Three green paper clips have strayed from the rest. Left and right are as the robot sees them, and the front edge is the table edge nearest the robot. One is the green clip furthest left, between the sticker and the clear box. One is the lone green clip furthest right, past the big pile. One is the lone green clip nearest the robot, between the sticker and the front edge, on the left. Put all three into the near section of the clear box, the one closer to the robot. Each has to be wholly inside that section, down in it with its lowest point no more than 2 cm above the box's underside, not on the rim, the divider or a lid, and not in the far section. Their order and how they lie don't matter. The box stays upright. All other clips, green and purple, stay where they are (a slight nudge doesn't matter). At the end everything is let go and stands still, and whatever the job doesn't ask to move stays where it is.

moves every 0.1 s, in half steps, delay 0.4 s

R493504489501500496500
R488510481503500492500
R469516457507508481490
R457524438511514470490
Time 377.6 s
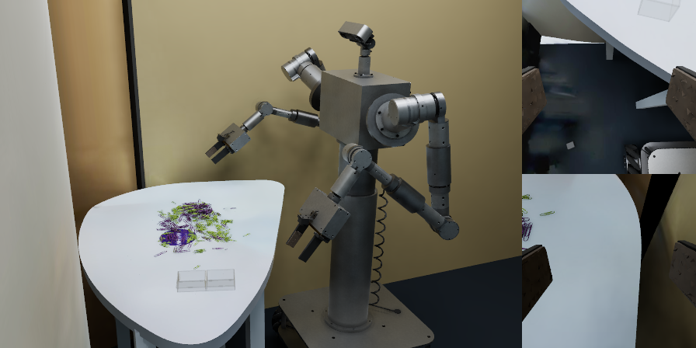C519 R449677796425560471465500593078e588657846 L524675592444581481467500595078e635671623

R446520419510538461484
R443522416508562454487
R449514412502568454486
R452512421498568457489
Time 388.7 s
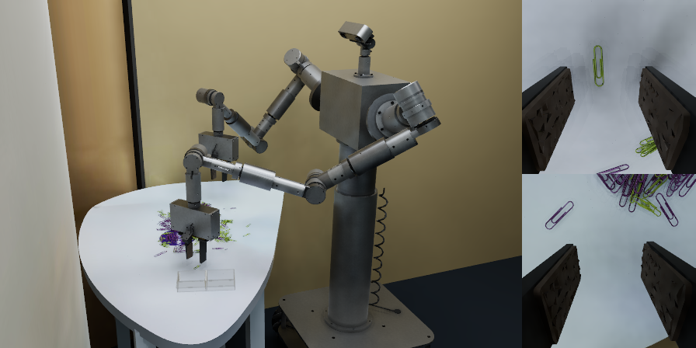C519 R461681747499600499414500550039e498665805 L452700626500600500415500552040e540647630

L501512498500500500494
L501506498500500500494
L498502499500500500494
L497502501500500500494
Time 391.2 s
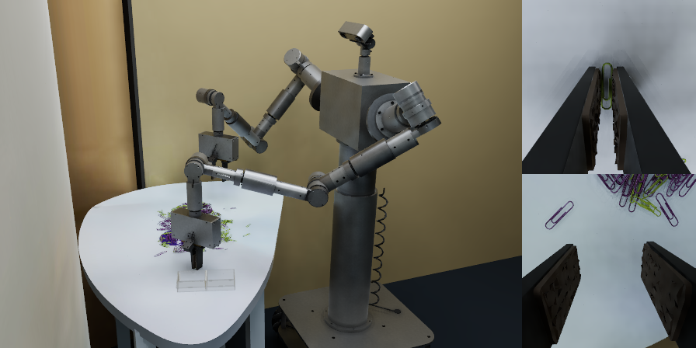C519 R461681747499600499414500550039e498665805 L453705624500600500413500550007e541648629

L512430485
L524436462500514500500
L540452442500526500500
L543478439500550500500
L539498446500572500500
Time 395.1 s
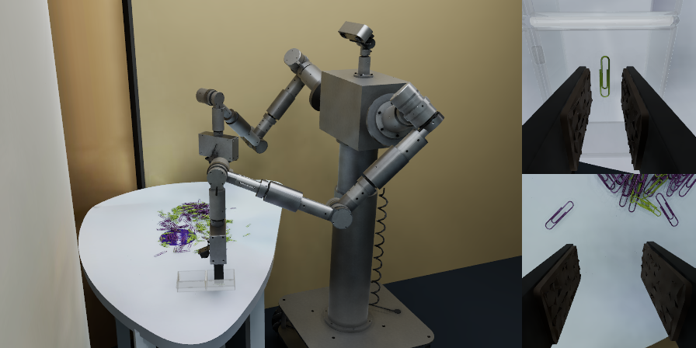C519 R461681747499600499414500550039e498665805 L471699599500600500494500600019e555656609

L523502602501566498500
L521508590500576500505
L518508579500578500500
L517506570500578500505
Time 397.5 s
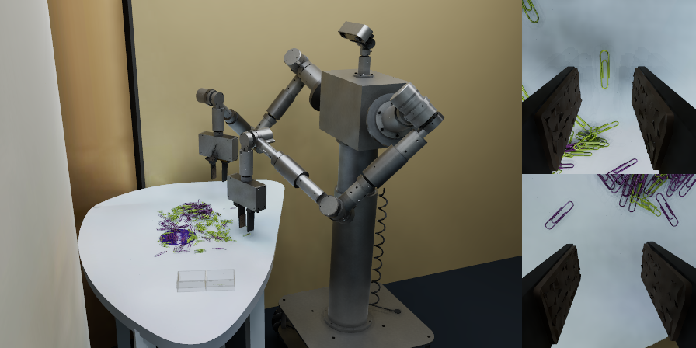C519 R461681747499600499414500550039e498665805 L488699677499600500566500425032e551654619

hold
hold
L501508503500498500495
L502516507500496500495
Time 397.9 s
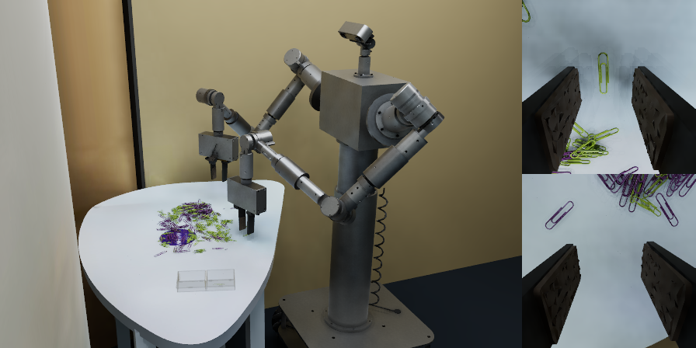C519 R461681747499600499414500550039e498665805 L488701677500600500566500425032e552655619

L501520503500498500494
L502518501500500500494
L500514500500500500495
L500510500
L500504500500500500494
L500502500500500500495
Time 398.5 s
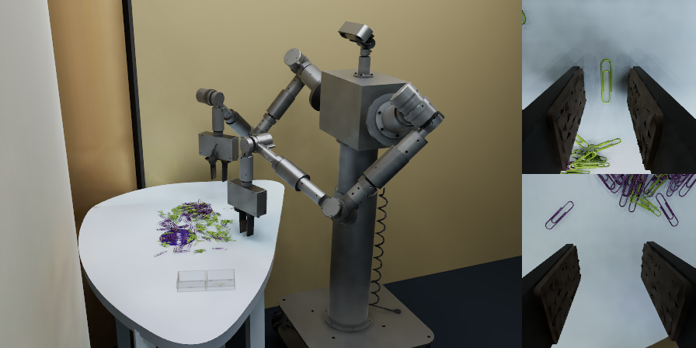C519 R461681747499600499414500550039e498665805 L489704678499600500567500426025e552655620

L499502502502498501494
L499502502502498501494
L499502502500500500494
L503504497499498497495
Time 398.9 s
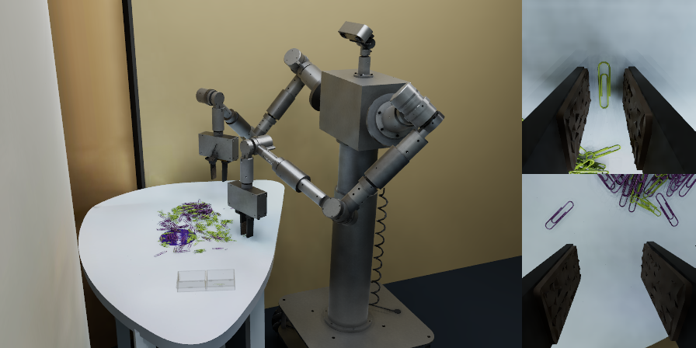C519 R461681747499600499414500550039e498665805 L489705678500600500567500425020e553656620

L501498498500500500495
L500500500500500500495
L500500500500500500495
L499500502502500501495
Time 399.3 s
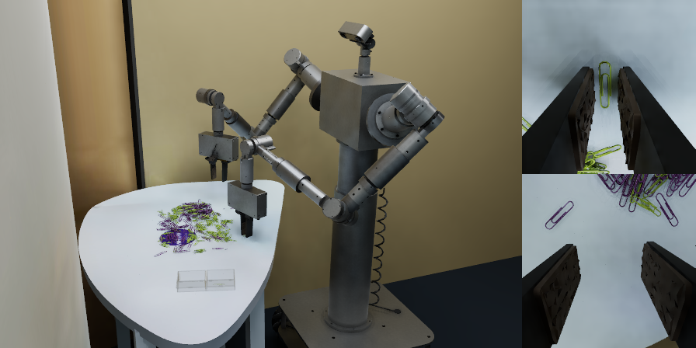C519 R461681747499600499414500550039e498665805 L489705678499600500567500425013e553656620

L500500500500500500495
L500500500500498500495
L500500500500498500495
L500500500500500500507
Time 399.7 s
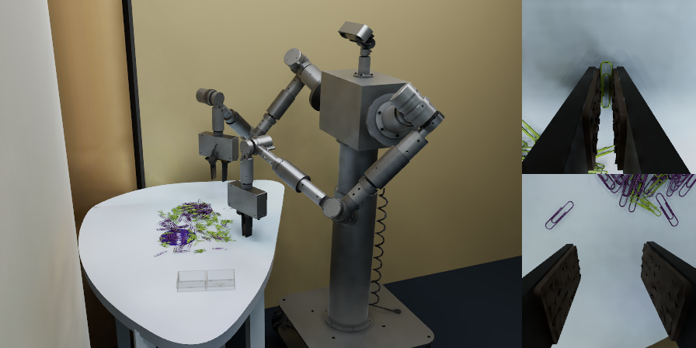C519 R461681747499600499414500550039e498665805 L489705677500600500567500425007e553656619

hold
hold
hold
L499488497
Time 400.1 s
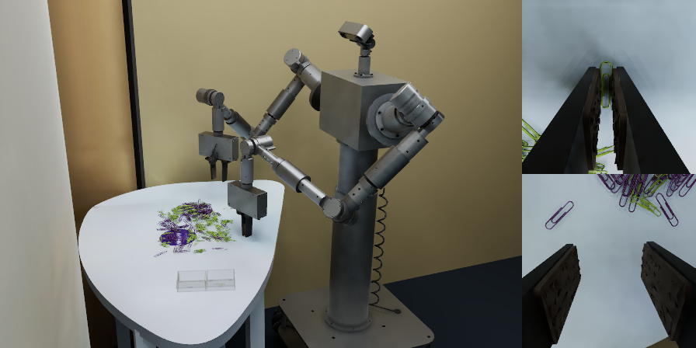C519 R461681747499600499414500550039e498665805 L489705677499600500567500426007e553656619

L500478494
L496452482
L495430473
L487438442
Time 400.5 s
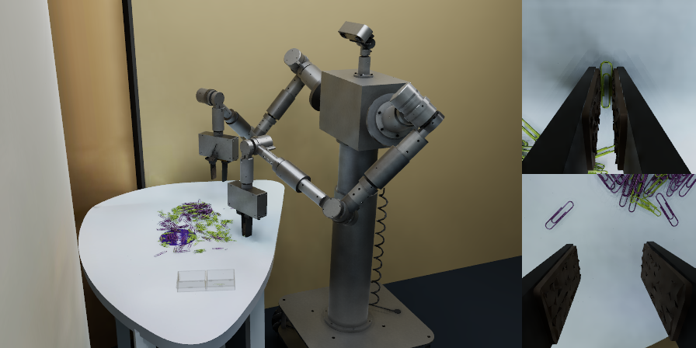C519 R461681747499600499414500550039e498665805 L489705677500600500567500426007e553656619

L482458415
L477480387500484500500
L476496377500468500500
L476502370500454500500
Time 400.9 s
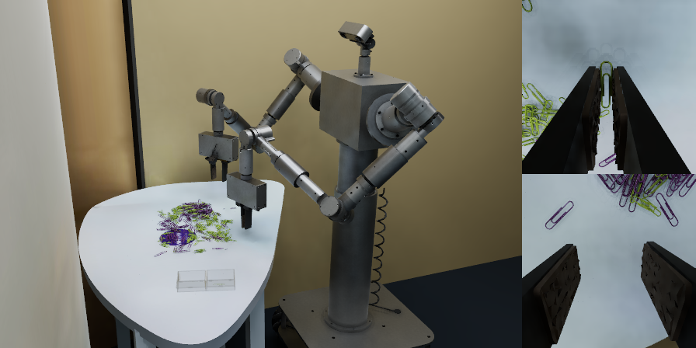C519 R461681747499600499414500550039e498665805 L488696675500600500567500426007e551654618

L478500371500446500500
L478500371500442500500
L476502372500442500500
L478502373500444500500
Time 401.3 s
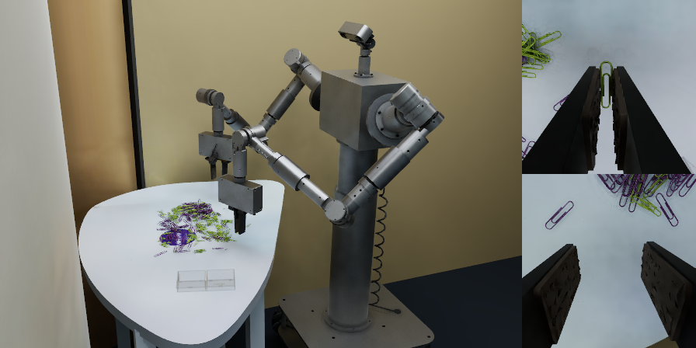C519 R461681747499600499414500550039e498665805 L483690650499600501578501437007e553652606

L478500373500444500500
L480500391500456500500
L482500408500468500500
L488498438500480500500
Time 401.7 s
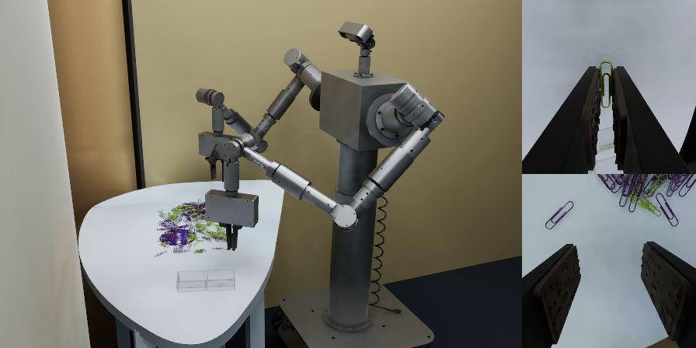C519 R461681747499600499414500550039e498665805 L478691624499600501597501474007e557651597

L492498463500490500500
L497500484
L499500496
hold
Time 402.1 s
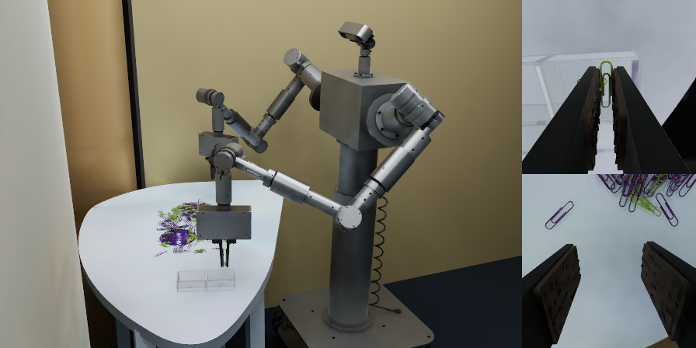C519 R461681747499600499414500550039e498665805 L475691602499600500600501504007e558649590

hold
L498512499500500500490
L496524499
L496542499500502500495
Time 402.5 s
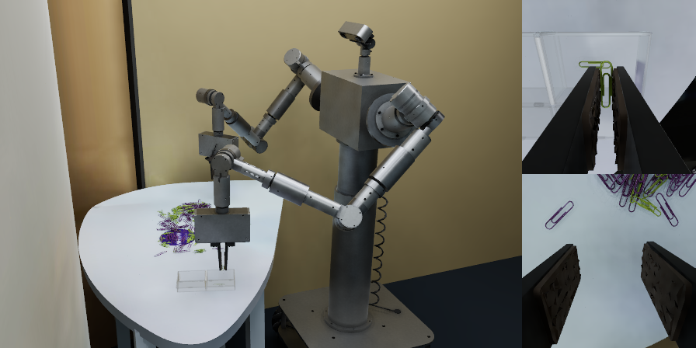C519 R461681747499600499414500550039e498665805 L474691599499600500600501507007e558648589

L498554499
L503544499
L502528501
L500512500498500499514
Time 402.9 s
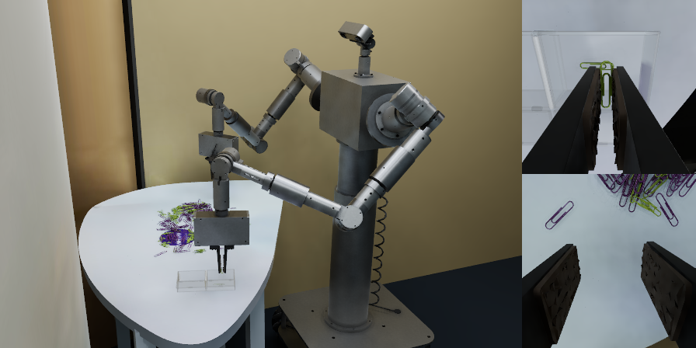C519 R461681747499600499414500550039e498665805 L473694598499600500600501507006e559649589

L500502500500500500512
hold
hold
hold
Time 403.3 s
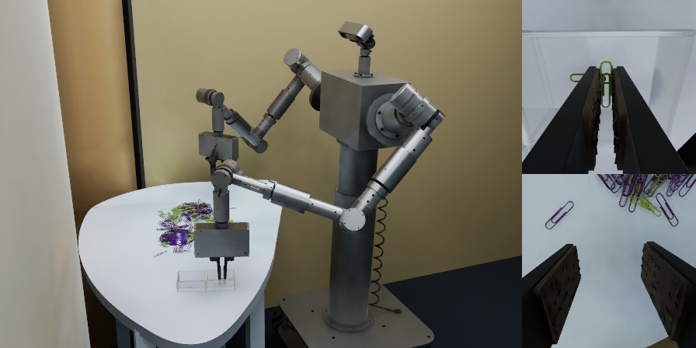C519 R461681747499600499414500550039e498665805 L473702598499600500600501506010e561650590

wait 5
L500488500
L500476500
L501448503
L500426506
L505444546
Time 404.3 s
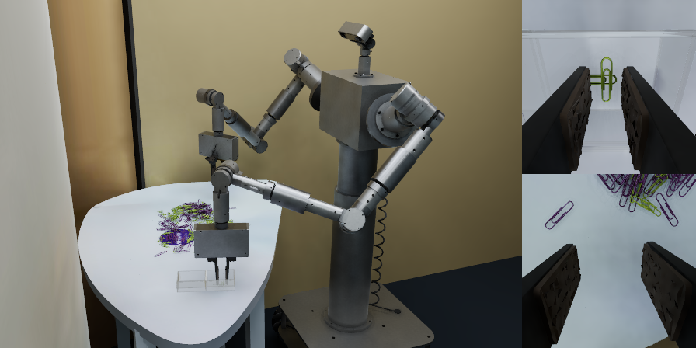C519 R461681747499600499414500550039e498665805 L473702598499600500600501506019e560650590

L513470588
L520494616501508498500
L521504624501514498500
L522506629500522500508
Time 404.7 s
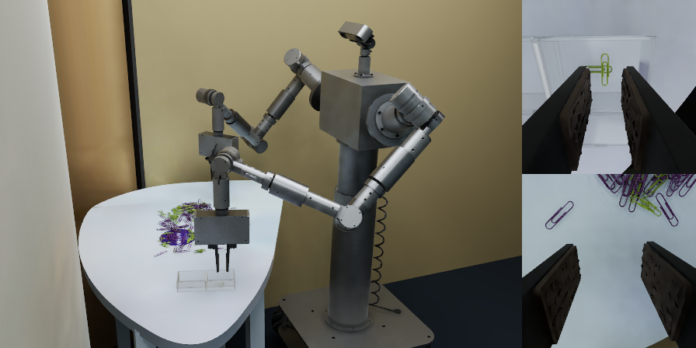C519 R461681747499600499414500550039e498665805 L473691600499600500600501507019e558649591

L522506629500528500508
L520508626500530500508
L520506626500530500505
L522506627500532500506
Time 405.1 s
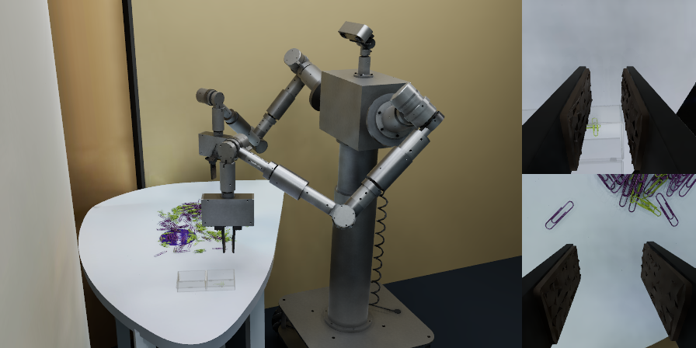C519 R461681747499600499414500550039e498665805 L477689624500600500600500499021e556652600

L522506627500534500505
L522506627500532500500
L522506629500530500500
L520506626500528500500
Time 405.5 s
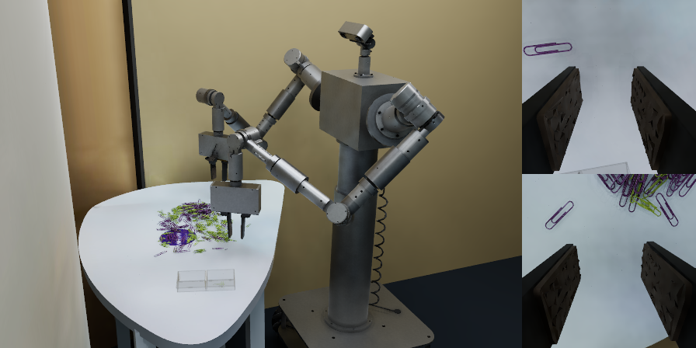C519 R461681747499600499414500550039e498665805 L482691650500600500598500478033e553654611

L520504626500526500500
L515516599500516500500
L512526572500508500500
L507530534
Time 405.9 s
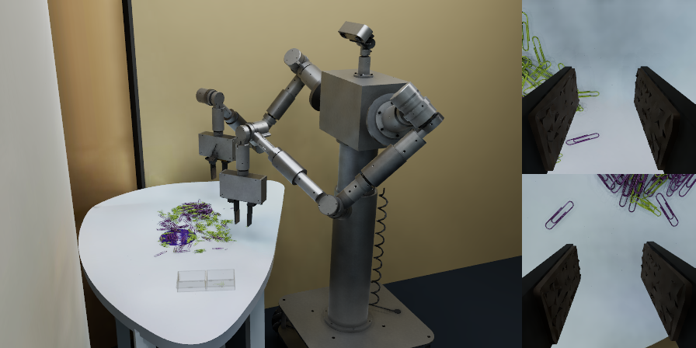C519 R461681747499600499414500550039e498665805 L486692676500600500590500457036e550654624

L503530510
L502524501e500500483
L500518500e496496482
L499508497
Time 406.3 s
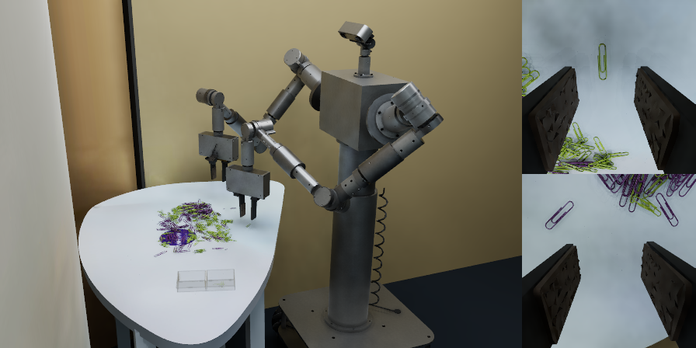C519 R461681747499600499414500550039e498665805 L490696695500600500585500447036e548653634

hold
hold
hold
L499508502500498500495
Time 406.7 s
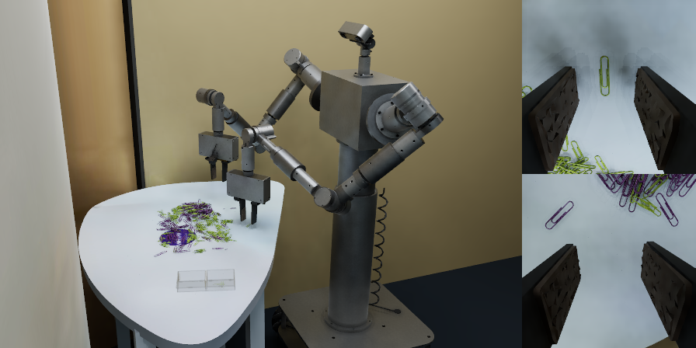C519 R461681747499600499414500550039e498665805 L490701696500600500585500447036e548653633

L499516502500494500495
L500518500500496500494
L500516500500498500494
L500514500500500500494
L500510500500500500494e496498488
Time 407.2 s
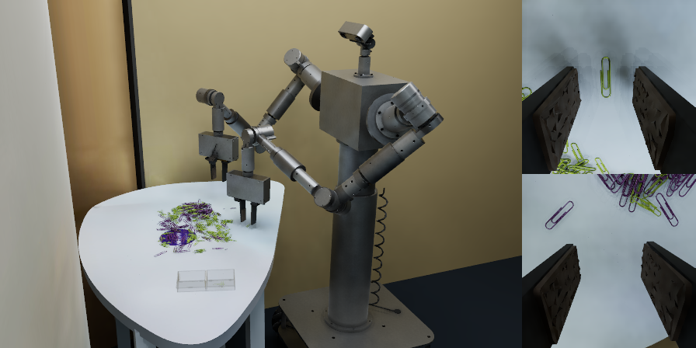C519 R461681747499600499414500550039e498665805 L490702696500600500585500448033e548653633

L500506500500500500494e496496488
L500502500500500500494
L500500500502500501494
L499500502502500501494
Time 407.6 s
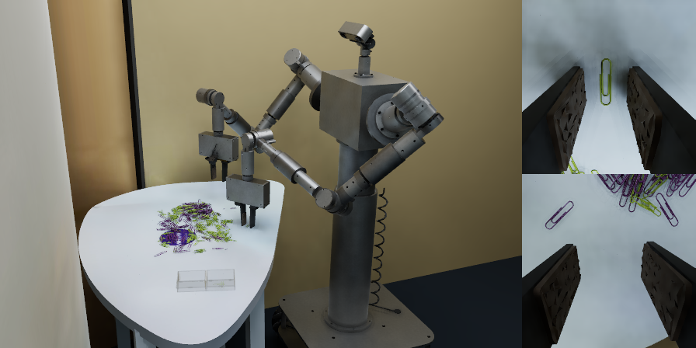C519 R461681747499600499414500550039e498665805 L490705696500600500586500449025e549654633

L499500502500500500494
L499500502500500500494
L498500499499500502495
L498500499499500502495
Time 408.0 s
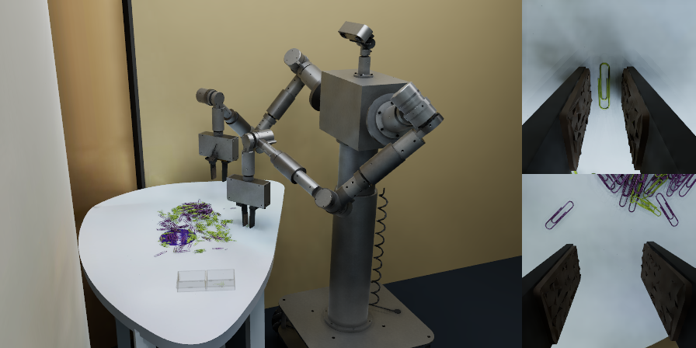C519 R461681747499600499414500550039e498665805 L490705696500600500586500449018e549653632

L499502502500500500495
L499500502500500500495
L498500499502500501495
L498502499502500501495
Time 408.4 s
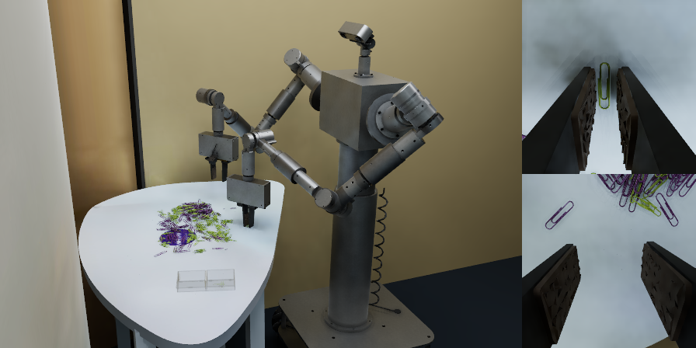C519 R461681747499600499414500550039e498665805 L490705696500600500586500449011e549653632

L500500500500500500495
L499500502500500500495
L499500502500500500507
hold
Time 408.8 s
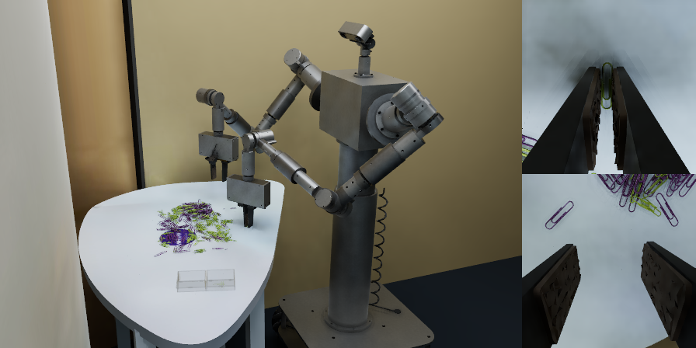C519 R461681747499600499414500550039e498665805 L490705696500600500586500449006e549653632

hold
hold
L499488496
L498476493
L497448480
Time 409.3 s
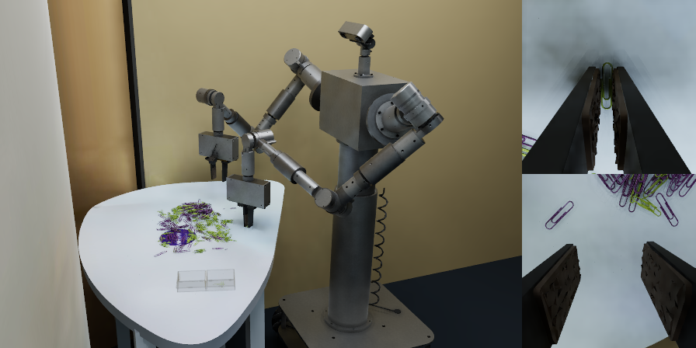C519 R461681747499600499414500550039e498665805 L490705696500600500586500449007e549653632

L493426468
L485440435
L481462406
L479486380500492500500
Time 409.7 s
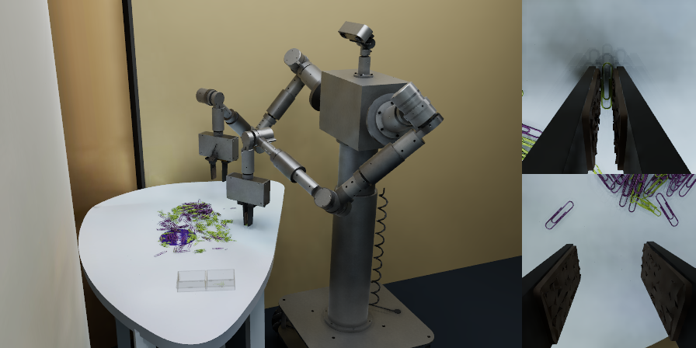C519 R461681747499600499414500550039e498665805 L490701695500600501586500449007e548653630

L476498370500484500500
L477502364498476499500
L477502364498472499500
L478502367500470500500
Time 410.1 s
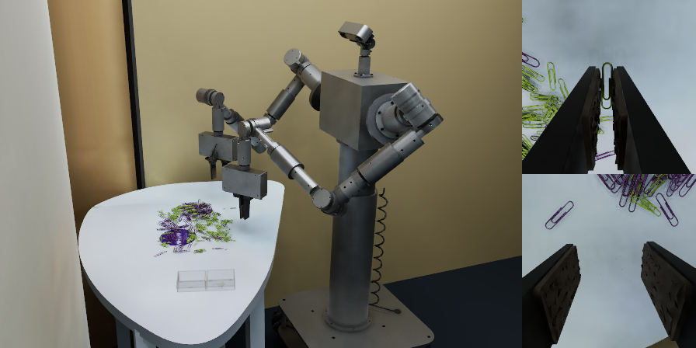C519 R461681747499600499414500550039e498665805 L486691680500600501586501450007e546651622

L478502367500468500500
L476502366498466499500
L476500366498466499500
L478500367499470502500
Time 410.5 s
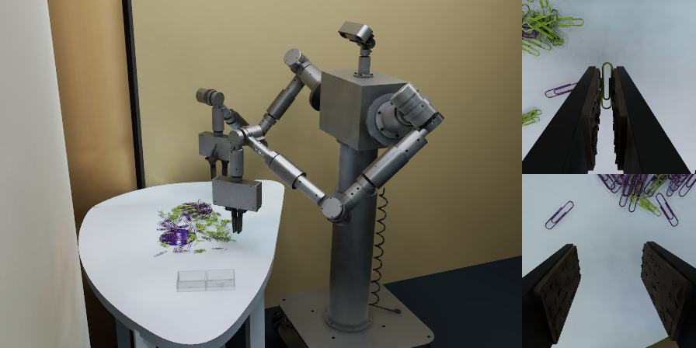C519 R461681747499600499414500550039e498665805 L481691652500600500594500465007e551651607

L477500369499470502500
L480500384500476500500
L483500400500482500500
L488500432500488500500
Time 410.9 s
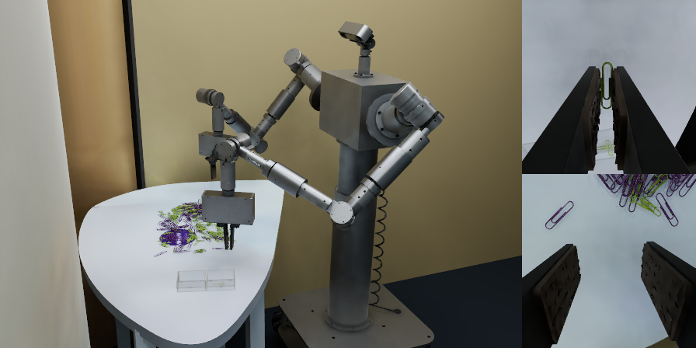C519 R461681747499600499414500550039e498665805 L476691625500600500599500488007e554649596

L493500459
L496498482
L499498496
hold
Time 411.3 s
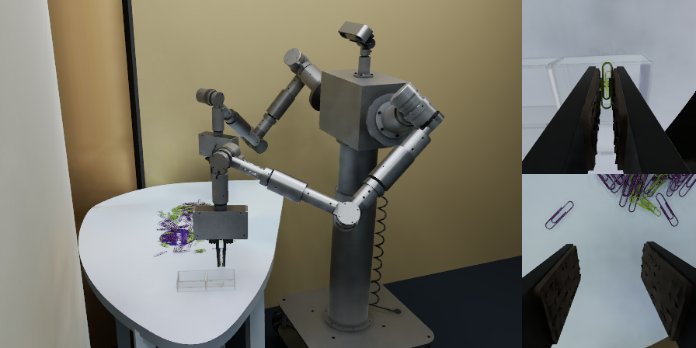C519 R461681747499600499414500550039e498665805 L472691602500600500600500505007e556645588

hold
L503512499498498499490
L503524499
L503542499
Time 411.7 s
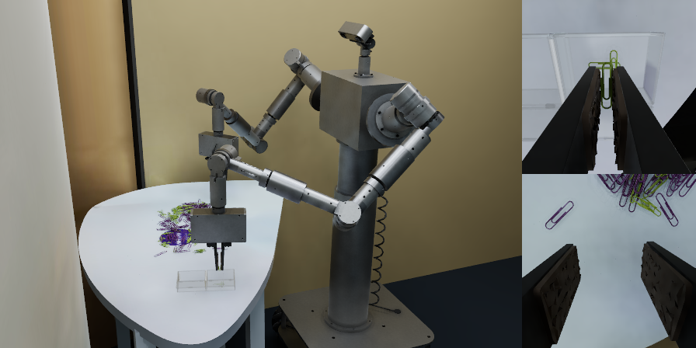C519 R461681747499600499414500550039e498665805 L471691599499600500600501506007e557644586

L502554501
L504542499
L503526499
L500512500500500500514
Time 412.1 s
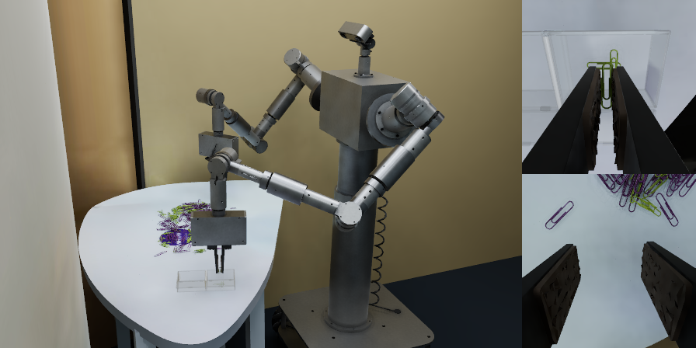C519 R461681747499600499414500550039e498665805 L471694598499600500600501507006e557645586

L500502500500500500512
hold
hold
hold
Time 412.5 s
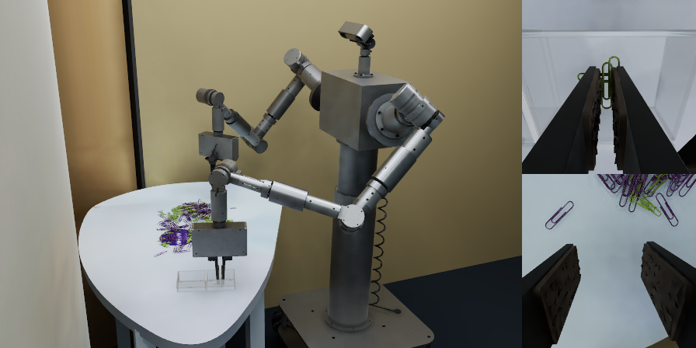C519 R461681747499600499414500550039e498665805 L472702598500600500600500507010e559647587

hold
hold
hold
hold
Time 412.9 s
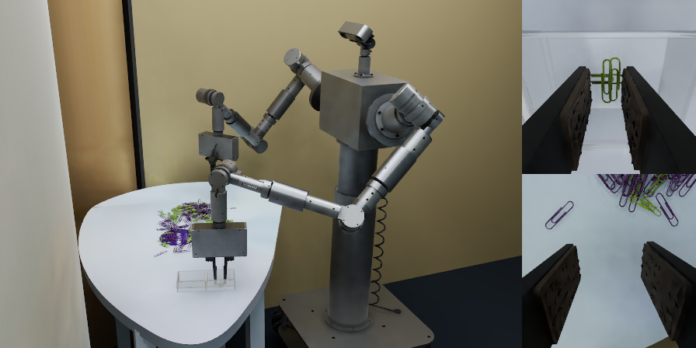C519 R461681747499600499414500550039e498665805 L472702598500600500600500507019e559647587

hold
L500490500
L500478500
L502450501
L502426501
L532424505500500500508
L562430510500500500508
L576452508500500500518
L576468508500500500516
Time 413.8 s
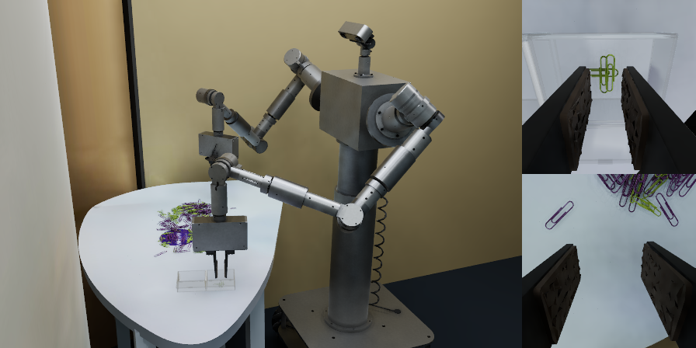C519 R461681747499600499414500550039e498665805 L472695599500600500600500507019e559646586

L557482508500498500508
L535490504
L515496501
L504500499
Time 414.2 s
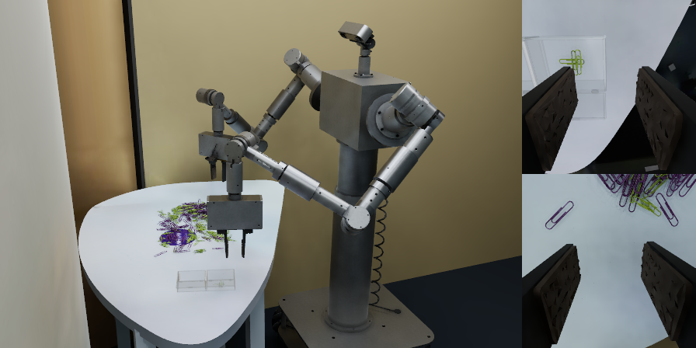C519 R461681747499600499414500550039e498665805 L484682601499600500600501506039e562647583

hold
hold
hold
hold
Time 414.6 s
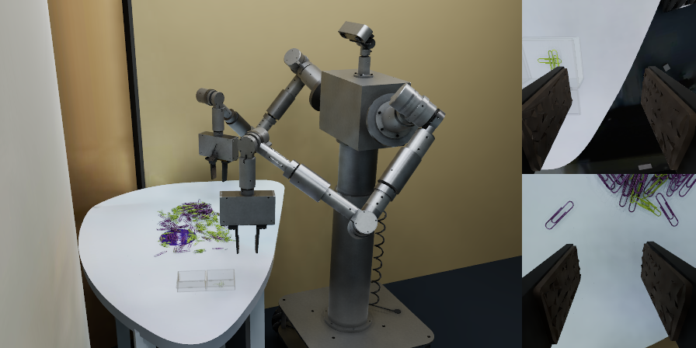C519 R461681747499600499414500550039e498665805 L491679601499600500600501507045e567649583

hold
hold
hold
hold
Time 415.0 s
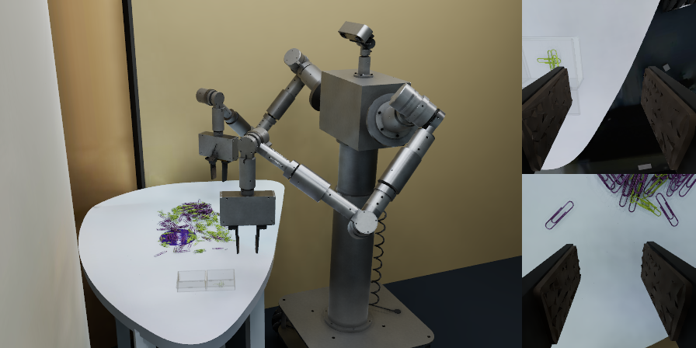C519 R461681747499600499414500550039e498665805 L491680601499600500600501507045e567649583

hold
hold
hold
hold
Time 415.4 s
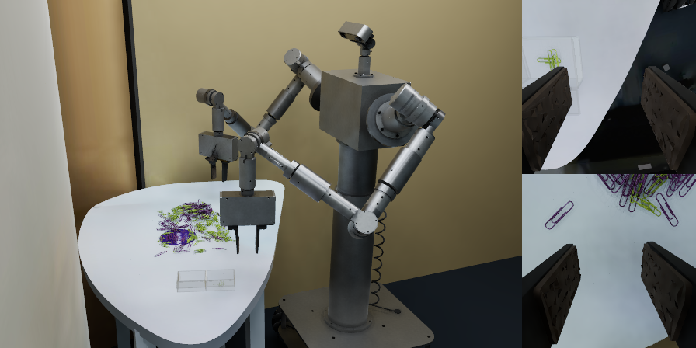C519 R461681747499600499414500550039e498665805 L491680601499600500600501507045e567649582

done
